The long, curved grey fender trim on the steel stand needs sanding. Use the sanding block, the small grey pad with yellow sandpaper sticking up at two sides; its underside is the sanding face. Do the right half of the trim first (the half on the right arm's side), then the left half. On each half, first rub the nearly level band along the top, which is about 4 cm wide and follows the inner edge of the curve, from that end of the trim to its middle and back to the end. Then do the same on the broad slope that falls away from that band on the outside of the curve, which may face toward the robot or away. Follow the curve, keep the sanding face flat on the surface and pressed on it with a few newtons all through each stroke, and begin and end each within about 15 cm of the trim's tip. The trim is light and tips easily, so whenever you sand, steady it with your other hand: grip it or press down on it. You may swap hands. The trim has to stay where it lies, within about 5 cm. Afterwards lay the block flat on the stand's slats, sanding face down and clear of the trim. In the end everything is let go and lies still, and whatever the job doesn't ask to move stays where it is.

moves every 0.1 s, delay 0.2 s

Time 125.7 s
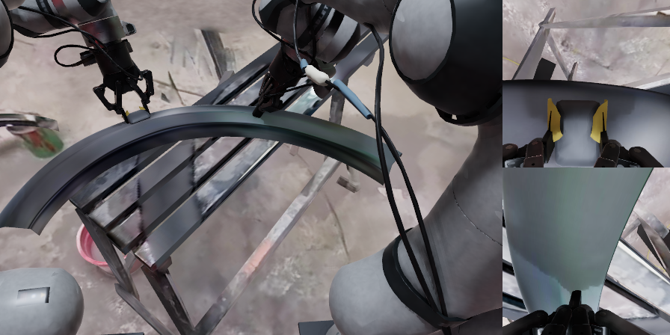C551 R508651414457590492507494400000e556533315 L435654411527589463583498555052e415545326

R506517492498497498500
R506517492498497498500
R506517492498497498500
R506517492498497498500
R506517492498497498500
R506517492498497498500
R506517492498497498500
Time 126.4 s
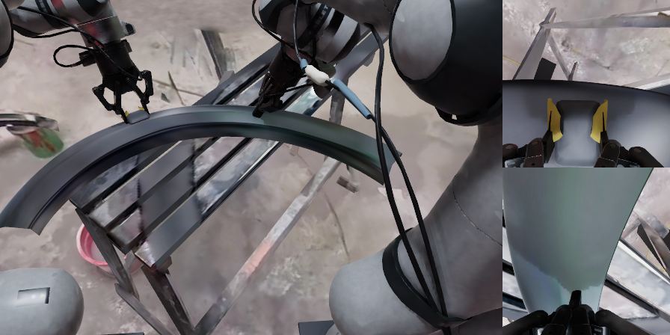C551 R508651414457590492507494400000e556533315 L435654410527589463583498555052e415545327

R506517492498497498500
R506517492498497498500
R506517492498497498500 L505504506497505500490
R506517492498497498500 L510507512495510501490
R506517492498497498500 L523507518494512501490
R506517492498497498500 L533508522494513502490
R506517492498497498500 L540508525495512502490
R506517492498497498500 L533508520495510502490
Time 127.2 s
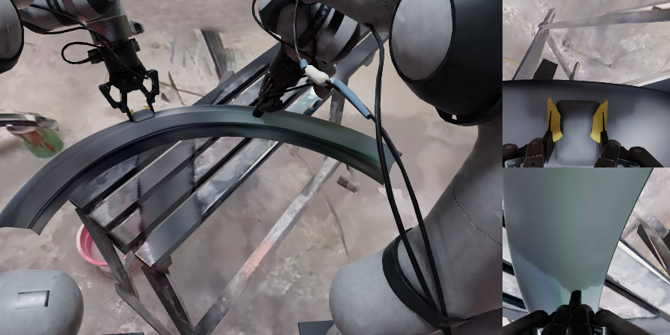C551 R508651414457590492507494400000e556533315 L439654412524588460587499550052e417548329

R506517492498497498500 L534508519495509503490
R506517492498497498500 L535508518495509503490
R506517492498497498500 L540509519496509503490
R506517492498497498500 L534508516496507503490
R506517492498497498500 L536509515496507503490
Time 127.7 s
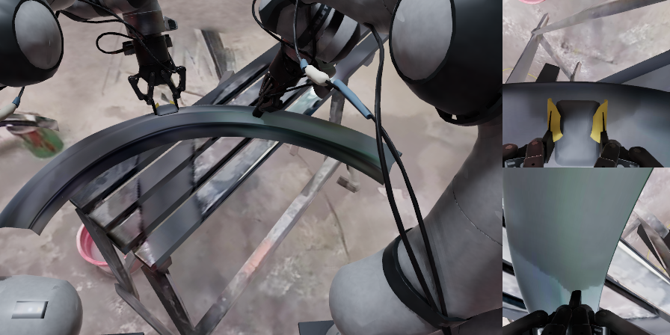C551 R508651414457590492507494400000e556533315 L453655419517588456593500537052e422555337

R506517492498497498500 L538509514496507503490
R506517492498497498500 L542509514496509503490
R506517492498497498500 L535509512497507503490
R506517492498497498500 L500500500500500500490
R506517492498497498500
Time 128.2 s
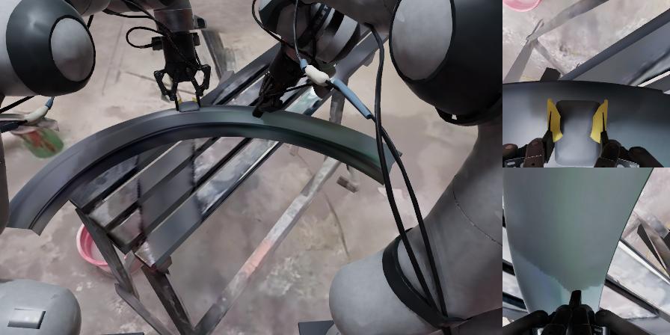C551 R508651414457590492507494400000e556533315 L465655422513589455596501528052e428561342

R506517492498497498500 L494500499
R506517492498497498500 L493501499
R506517492498497498500 L494501499
R506517492498497498500 L495500499
R506517492498497498500 L497500499
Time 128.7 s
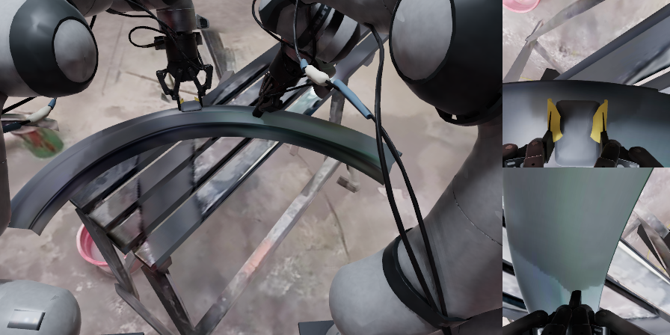C551 R508651414457590492507494400000e556533315 L466655422512589456596501528052e428562342

R506517492498497498500
R506517492498497498500
R506517492498497498500 L502499499
R506517492498497498500 L502500500
R506517492498497498500
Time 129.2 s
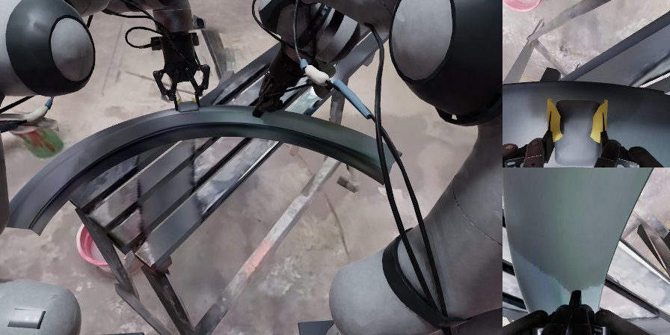C551 R508651414457590492507494400000e556533315 L464655422513589455596501528052e428561342

R506517492498497498500
R506517492498497498500
R506517492498497498500
R506517492498497498500
R506517492498497498500
R506517492498497498500
R506517492498497498500 L505505505497502503490
R506517492498497498500 L509509510494504505490
R506517492498497498500 L522509512494505505490
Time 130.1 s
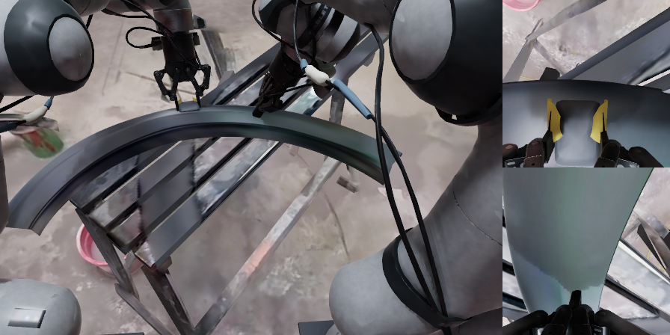C551 R508651414457590492507494400000e556533315 L465655422513589455596500528052e428562342

R506517492498497498500 L534509513495506504490
R506517492498497498500 L520504503497502503490
R506517492498497498500 L502499492498499502490
R506517492498497498500 L500500500500500500490
R506517492498497498500
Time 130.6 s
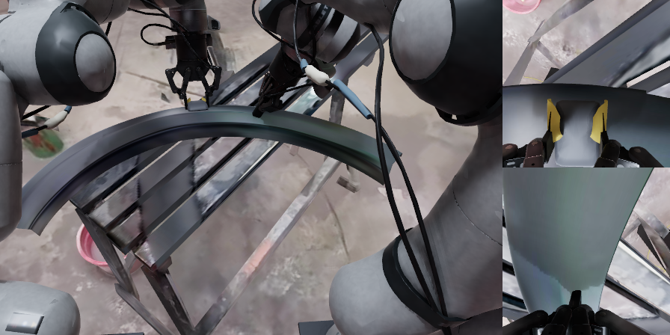C551 R508651414457590492507494400000e556533315 L470656424508588453597504523052e431568346

R506517492498497498500 L502500501
R506517492498497498500 L502500500
R506517492498497498500
R506517492498497498500
R506517492498497498500
R506517492498497498500
R506517492498497498500
R506517492498497498500
R506517492498497498500
R506517492498497498500 L496498492498500499490
R506517492498497498500 L491496483495500498490
R506517492498497498500 L477496478496498498490
R506517492498497498500 L463496474497495498490
R506517492498497498500 L453496471497493498490
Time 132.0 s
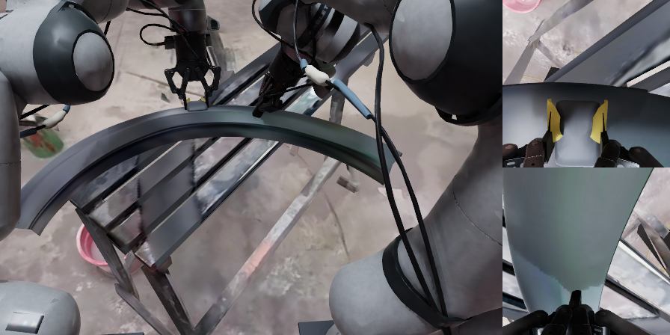C551 R508651414457590492507494400000e556533316 L469655423508588452597504523052e430567346

R506517492498497498500 L459497475498494499490
R506517492498497498500 L458499474499493498490
R506517492498497498500 L460500474500491498490
R506517492498497498500 L457500473500489497490
R506517492498497498500 L464500476499492498490
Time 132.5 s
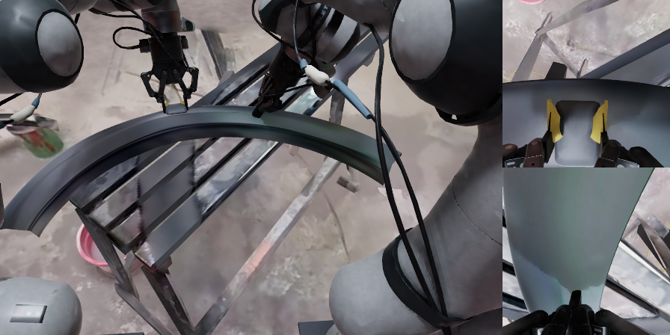C551 R508651414457590492507494400000e556533316 L456654418512587452595503530052e424559341

R507517492498497498500 L461501473499491498490
R507517492498497498500 L462502472500490497490
R507517492498497498500 L459502469501489497490
R507517492498497498500 L468501473501492497490
R507517492498497498500 L467502470501491497490
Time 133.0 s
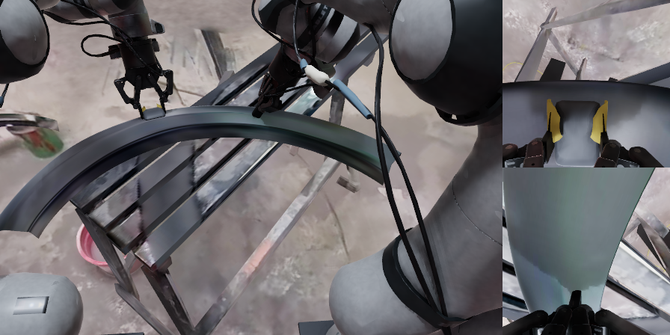C551 R508651413457590492507494400000e556533316 L443654413519587455591502542052e418551334

R507517492498497498500 L467503468501490497490
R507517492498497498500 L464503465501489497490
R507517492498497498500 L471503469501491497490
R507517492498497498500 L470503467501491497490
R507517492498497498500 L470503465501490497490
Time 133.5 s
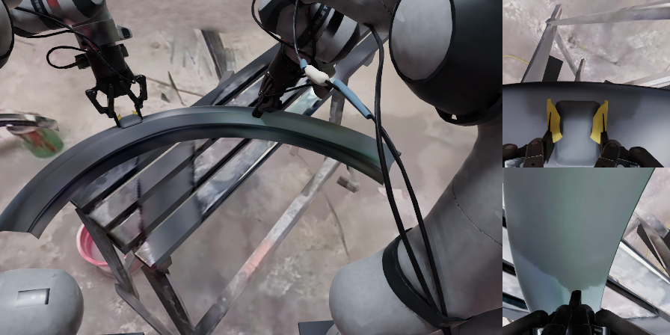C551 R508651413457590492507494400000e556533316 L429655406525588459585500552052e415545326

R507516492498497498500 L466503463502489496490
R507516492498497498500 L474503468501491496490
R507516493498497498500 L473503466502491496490
R507516493498497498500 L473504464502490497490
R507516493498497498500 L471504462502488496490
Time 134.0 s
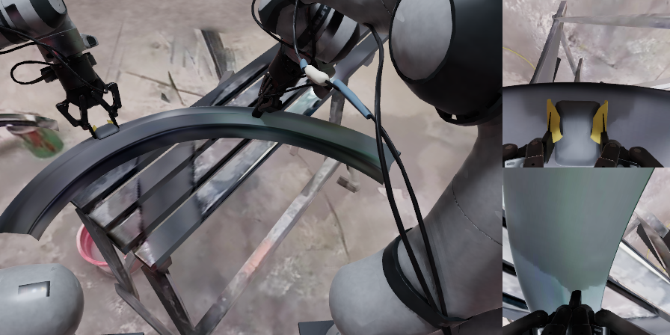C551 R508651413457590491507494400000e556533316 L418655397532588463578498562052e412539317

R507516493498497498500 L478503467502491496490
R507516493498497498500 L476504464502490496490
R508516493498497498500 L475504462502489496490
R508516493498497498500 L473505459502488496490
R508516493498497498500 L481504467502491496490
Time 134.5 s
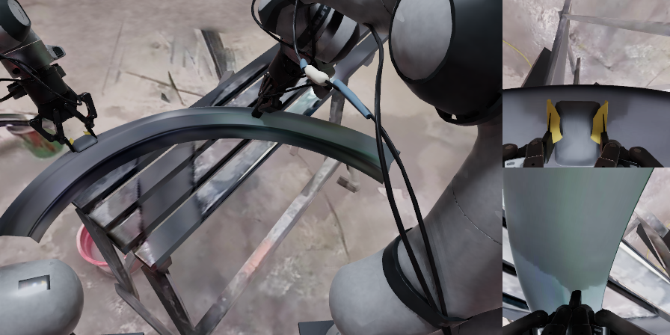C551 R508651413457590491507494400000e556533316 L407656387538587469570495571052e411536310

R508516493498497498500 L500500500500500500490
R508516493498497498500 L500500500
R508516493498497498500 L505499505
R508516493498497498500 L505499505
R508516493498497498500 L502500504
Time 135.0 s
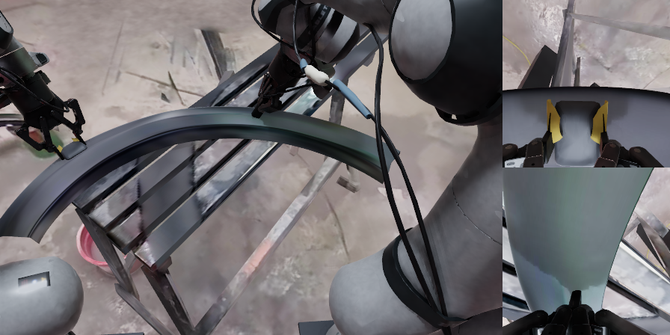C551 R508651413457590491507494400000e556533316 L404656383539587471567494574052e411534307

R508516493498497498500 L501500503
R508516493498497498500 L500500503
R508516493498497498500 L500501502
R508516493498497498500 L499501502
R508516493498497498500
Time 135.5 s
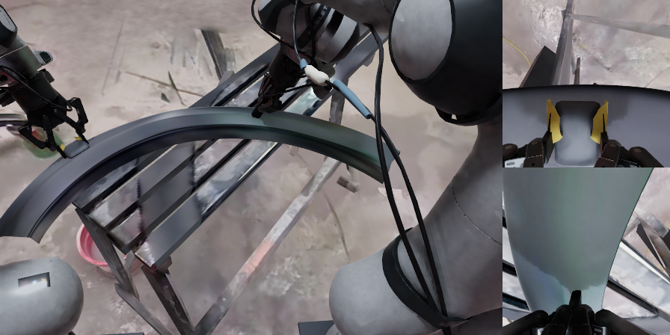C551 R508651413457590491507494400000e556533316 L405656384539587471568494573052e411535307

R508516493498497498500
R508516493498497498500
R508516493498497498500
R508516493498497498500
R508516493498497498500
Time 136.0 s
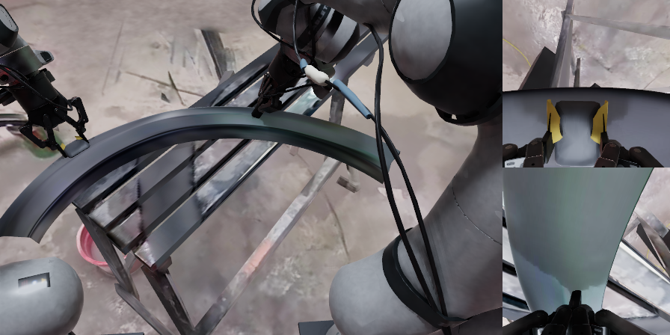C551 R508651413457590491507494400000e556533316 L405656385539587471568494573052e410535307

R508516493498497498500
R508516493498497498500 L501496488498497497490
R508516493498497498500 L501494477497495494490
R508516493498497498500 L493495466498492493490
R508516493498497498500 L485497457499489493490
R508516493498497498500 L479499450502487494490
R508516493498497498500 L484499456503490494490
R508516493498497498500e500502506 L485500455504490494490
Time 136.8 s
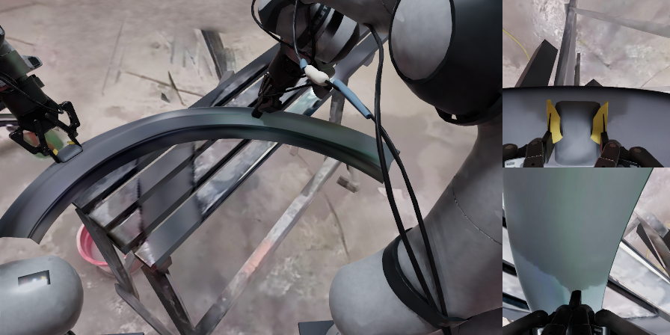C551 R508651413457590491507494400000e556533316 L401656379543585471563495577052e410534305

R508516493498497498500e500502506 L486502457505489494490
R508516493499497498500 L484503457505488494490
R508516493499497498500 L487503465505489495490
R508516493499497498500 L488504463505489495490
R508516493499497498500 L490505462505488494490
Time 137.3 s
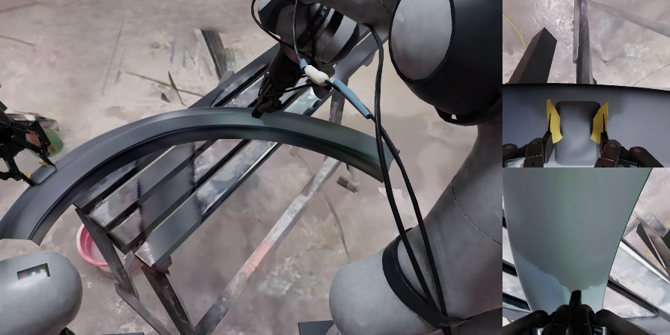C551 R508651413457590491507494400000e556533316 L392658364551582476552492585052e409532298

R508516493499497498500 L489505459506487494490
R508516493499497498500 L493503465506489495490
R508516493499497498500 L492498469505490495490
R508516493499497498500 L492493476504492495490
R508516493499497498500 L495491484504494496490
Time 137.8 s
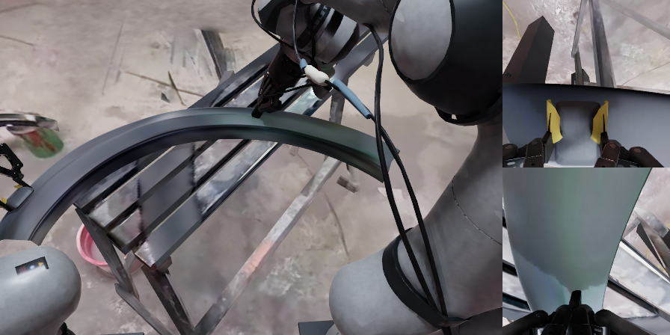C551 R508651413457590491507494400000e556533316 L384660351559579484539489591052e408531293

R508516493499497498500 L487480489504494496490
R508516493499497498500 L480470492503494496490
R508516493499497498500 L483472495503495496490
R508516493499497498500 L489477497503497497490
R508516493499497498500 L497485498503499498490
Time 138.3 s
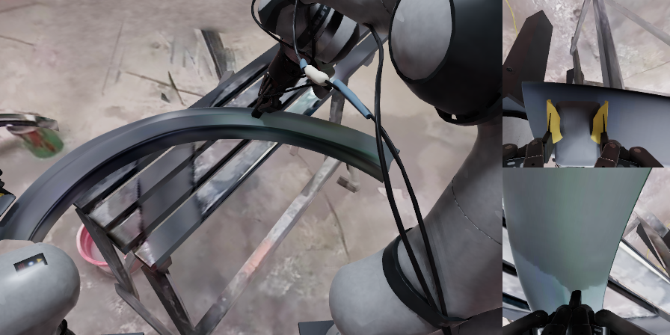C551 R508651413457590491507494400000e556533316 L378657346562578489531488594052e407531290

R508516493499497498500 L503490498
R508516493499497498500 L504492498
R508516493499497498500 L504492498
R508516493499497498500 L503493498
R508516493499497498500 L502494499
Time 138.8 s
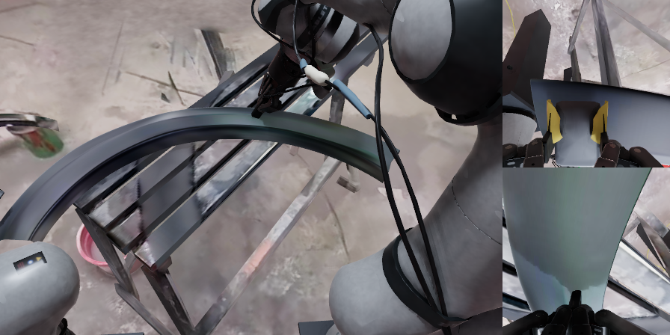C551 R508651413457590491507494400000e556533316 L376654345563577491529487595052e406530289

R508516493499497498500 L501497499
R508516493499497498500
R508516493499497498500 L502501500
R508516493499497498500 L503502500
R508516493499497498500 L503502501
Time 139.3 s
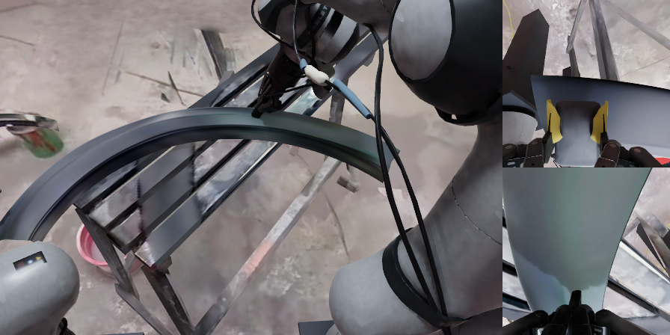C551 R508651413457590491507494400000e556533316 L376652345564577492530485594052e407530288

R508516493499497498500 L502501501
R508516493499497498500
R508516493499497498500
R508516493499497498500
R508516493499497498500
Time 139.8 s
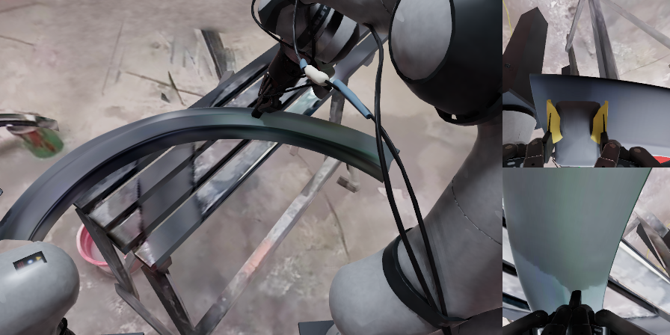C551 R508651413457590491507494400000e556533316 L377652345564576492529485594052e408530287

R508516493499497498500 L503487502500501502490
R508516493499497498500 L507473503501502503490
R508516493499497498500 L530465506502506506490
R508516493499497498500 L552461508503509510490
R508516493499497498500 L574469508504512514490
R508516493499497498500 L588477506504513517490
R507508494499497498500 L591488505506513520490
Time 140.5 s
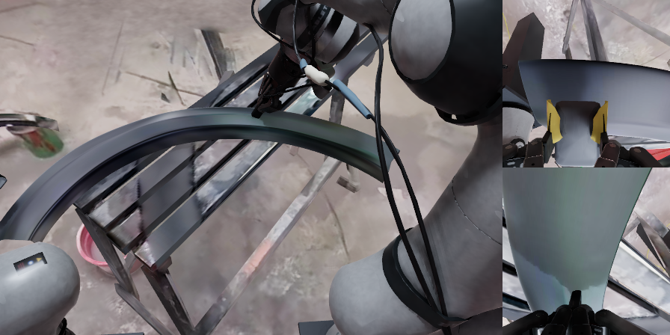C551 R508651413457590491507494400000e556533316 L384644348561579492536482591052e415529280

R506500494499497498500 L590495505508513522490
R506484495499497498540 L587499506510513523490
R505468495498497498540 L585500507511513524490
R514449488498497498540 L583500508511513523490
R523431482499498498540 L583499510511514523490
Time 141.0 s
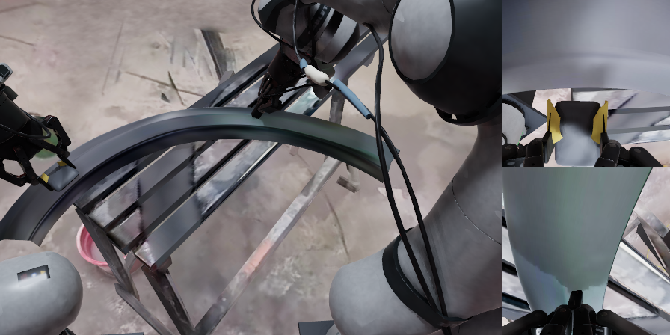C551 R508651413457590491507494400007e556533315 L418639351541590487558485580052e433531258

R537424473500498498540 L582503511511513521490
R549424464500499499540 L583507513511513520490
R553434459500499499540 L579522514510511517490
R553445455500499498540 L575534515509511515490
R546459457500498498532 L555549513506507510490
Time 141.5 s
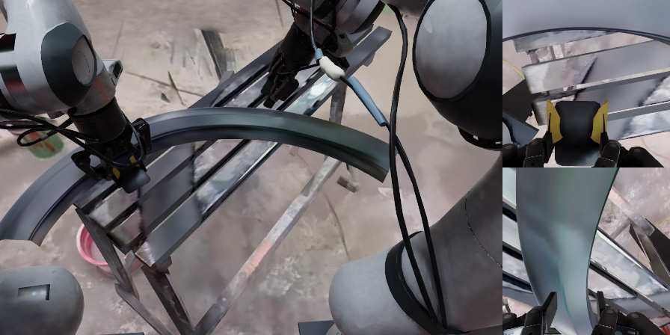C551 R515633409457590489509492401053e558530305 L449640353513599494577494564052e440537244

R538468461501497499523 L537560511503504506490
R526478470501497499514 L521556509
R518485478501497499500 L513549508
R512489483501496499500 L510535508
R510490486500496500500 L509524508
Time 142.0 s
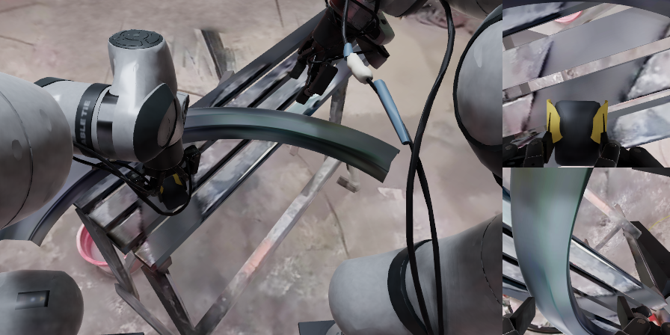C551 R527622400458590490506492401089e560528291 L464656355500600500583500556052e441535251

R510490488500496500500 L509518508
R510489489500496500500 L509515507
R509490491501497500500 L508511507
R506491493 L508507506
R503495496 L508503506502499501529
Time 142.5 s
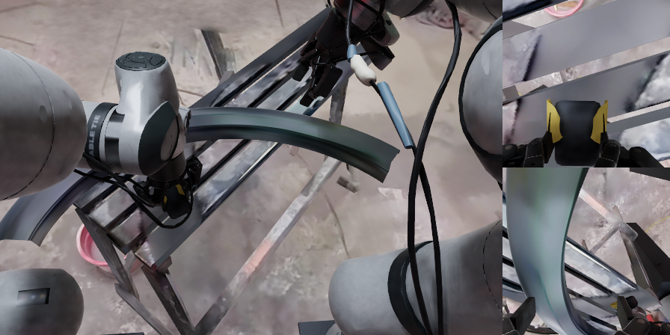C551 R528621398458590489509492401089e560528289 L464664356501600499583500556052e440532260

R501499498 L507500507502499501529
R500502499 L507497506502499501538
R499503501 L507493506502499501530
R499503501 L507483506501499501520
R499502502 L507473505501499501510
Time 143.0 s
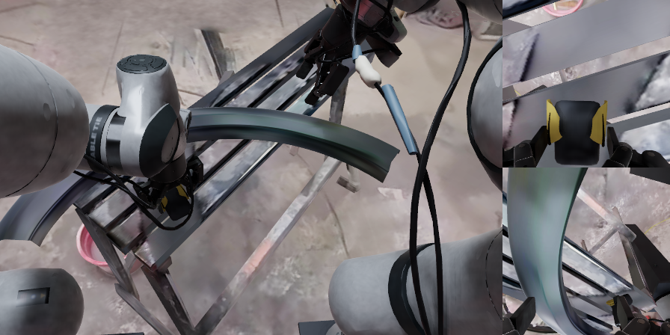C551 R530618396458590489510493401089e560528286 L465665356501600499583500556074e440532261

R499501503 L507476504
R499501503 L506481502
R499501503 L506489500
R499501503 L506494499
R499501503 L507496499
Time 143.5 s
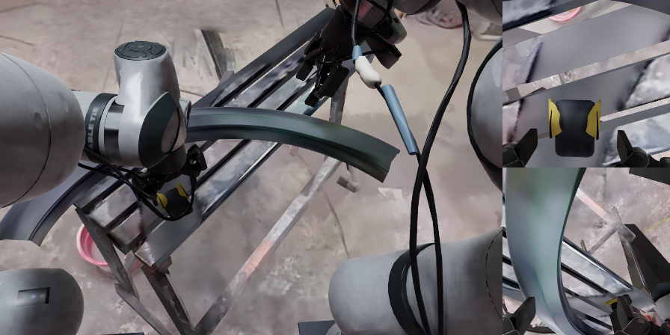C551 R530619395458590489510492401089e560528286 L465660357501600501582499557089e441533257

R499501503 L507497499
R499500503 L507497499
R499500503 L505498500
R499499503 L503500500
R499499502
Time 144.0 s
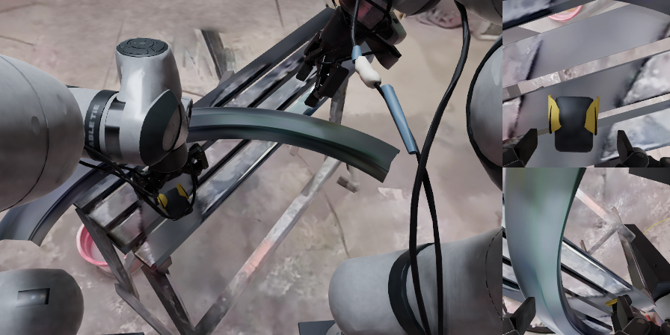C551 R530619396458590489510492401089e560528287 L466658357501600500582499557089e441533256

R499499502
R499499501
hold
hold
hold
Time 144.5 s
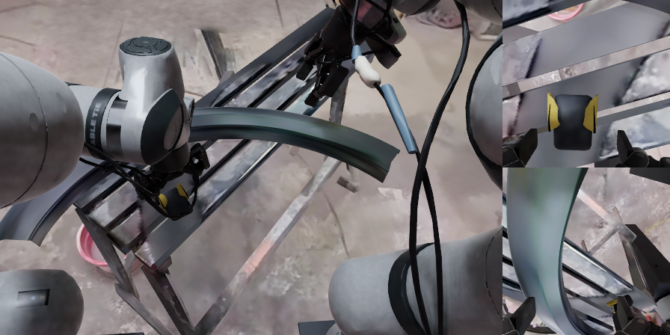C551 R530619396458590489510493401089e560528287 L466658357500600500582500557089e441533256

hold
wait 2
L499485501
L499471501
L498451498
L496437495
